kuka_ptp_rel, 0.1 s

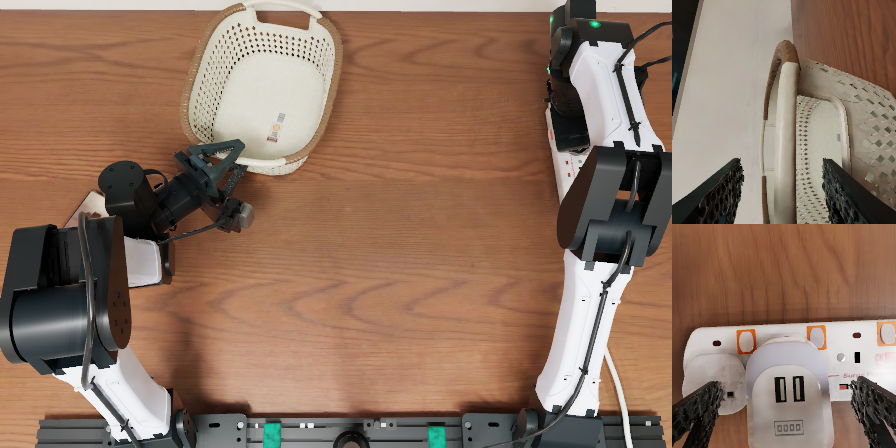R joints -6 144 128 -71 23 82, 486 -377 57, -1 -41 -91, -100 -1 1, 80. L joints 7 110 33 64 54 95, 403 175 122, 67 -72 -16, -19 4 -98, 45. Camera 36 37 893, 32 -1 -95, 0 -100 1

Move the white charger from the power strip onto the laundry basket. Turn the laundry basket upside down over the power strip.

R: PTP_REL {A1 0.04, A2 0.14, A3 0.19, A4 -0.10, A5 0.00, A6 0.04}
R: GRIP(79.5)
L: GRIP(45.3)
